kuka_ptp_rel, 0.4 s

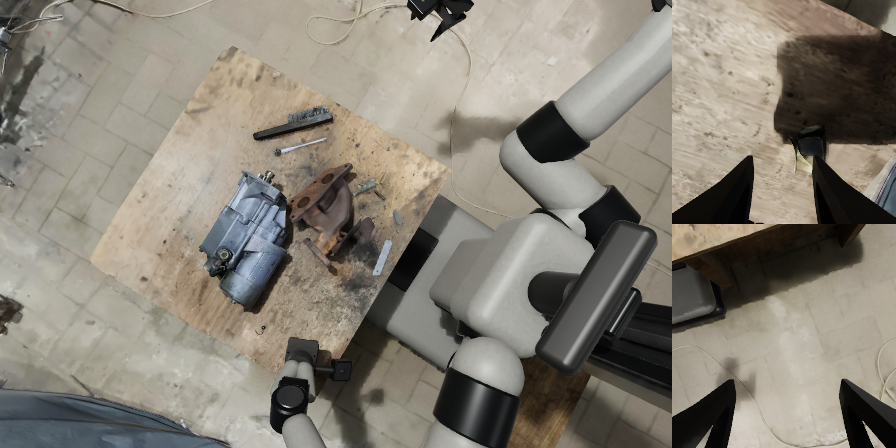R joints 0 131 -11 -115 55 -14 -55, 372 -392 181, 11 41 -91, 96 -27 0, 61. L joints -70 92 -103 -111 -58 -31 -29, 192 355 46, 0 -1 -100, -43 90 -1, 34. Camera 258 120 1021, 4 -6 -100, -83 -56 0

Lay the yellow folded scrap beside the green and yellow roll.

R: GRIP(62.2)
L: PTP_REL {A1 -3.65, A2 -5.06, A3 -4.58, A4 -13.92, A5 -12.17, A6 -2.78, A7 -5.14}
L: GRIP(35.5)
